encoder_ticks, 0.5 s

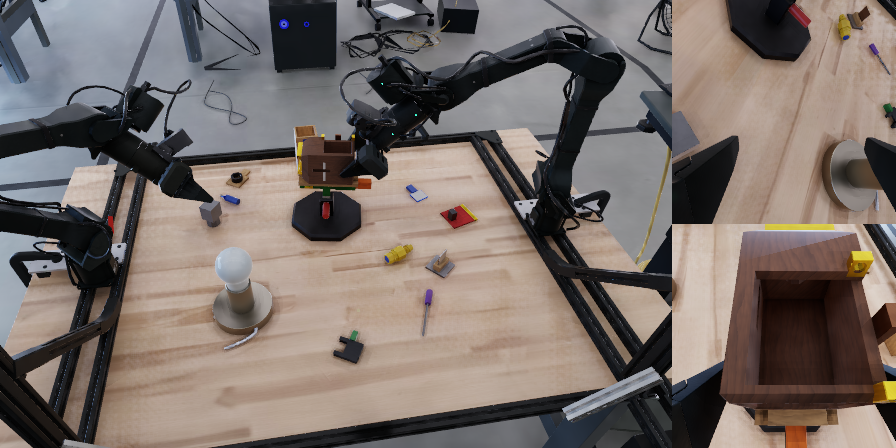R joints -17 91 61 -14 -7 -6, 119 -44 158, 13 72 -69, 99 -17 0, 79. L joints 46 47 32 -42 37 3, 71 246 143, -12 -73 -67, -83 -30 48, 79. Camera -659 95 726, 72 -11 -69, -15 -99 0
1849,3085,2739,1891,1973,1983,79,2568,2586,2414,1570,2474,2085,79

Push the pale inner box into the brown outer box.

1845,3053,2734,1860,1969,1984,80,2568,2572,2414,1571,2474,2088,80
